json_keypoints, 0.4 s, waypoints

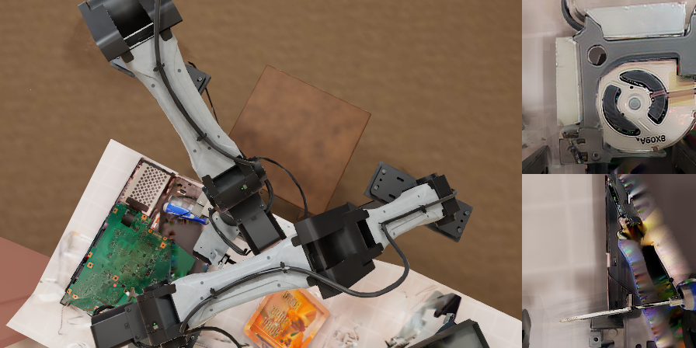R 223 -7 28, 27 -1 -96, 0 -100 1, 97. L 438 -22 25, 34 2 -94, 1 -100 -1, 76. Camera 224 59 791, -15 -8 -99, -46 89 0
{"right": {"points": [190.3, -5.7, 143.5, 222.9, 51.6, 27.3, 223.3, -65.7, 28.8]}, "left": {"points": [397.4, -23.5, 137.5, 438.7, -69.6, 24.0, 437.5, 26.2, 25.2]}}

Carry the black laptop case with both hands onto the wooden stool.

{"right": {"points": [184.1, -8.6, 139.3, 216.5, 20.6, 23.5, 217.3, -39.9, 24.3]}, "left": {"points": [397.4, -23.5, 137.5, 438.7, -69.4, 24.1, 437.5, 26.1, 25.2]}}
